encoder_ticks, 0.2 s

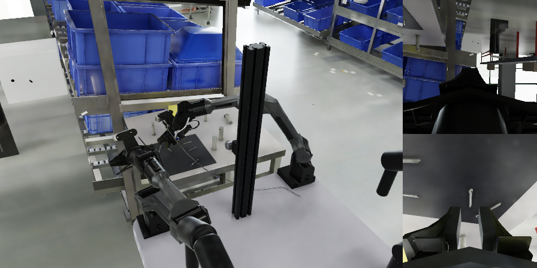R joints 62 126 -106 -21 54 53, 301 135 41, 41 17 -90, -33 94 2, 22. L joints 11 15 -15 -1 29 1, 185 337 135, 89 16 -42, -18 98 -3, 0. Camera -811 448 870, 77 -31 -56, -38 -93 0
2755,3480,842,1811,2665,2650,22,2173,2221,1875,2037,2375,2062,0

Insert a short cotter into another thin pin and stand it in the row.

2761,3477,847,1759,2635,2661,22,2173,2221,1875,2037,2375,2062,0
